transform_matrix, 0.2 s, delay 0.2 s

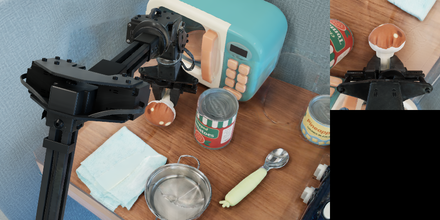R 402 142 33, -1 -1 -100, -39 92 -1, 18. Camera 28 -149 608, 48 38 -79, 62 -78 0
matrix: -0.923 -0.386 -0.009 0.402 -0.385 0.923 -0.012 0.142 0.013 -0.008 -1.000 0.033; gripper: 0.018

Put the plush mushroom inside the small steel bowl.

matrix: -0.925 -0.379 0.004 0.401 -0.379 0.925 -0.004 0.141 -0.002 -0.005 -1.000 0.036; gripper: 0.000
